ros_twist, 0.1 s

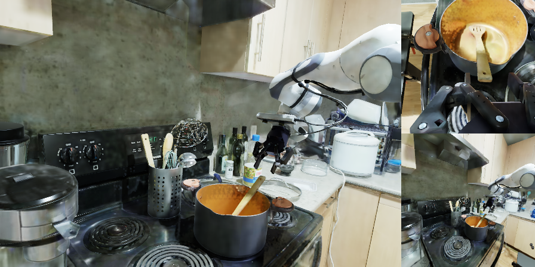R 525 -250 192, 3 65 -76, 100 -9 -3, 60. Camera 204 517 440, 61 -77 -17, -77 -63 6

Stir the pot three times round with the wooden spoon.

twist: {linear: {x: 0.006, y: 0.048, z: -0.058}, angular: {x: 0.02, y: -0.02, z: -0.02}}
gripper: {position: 0.061}
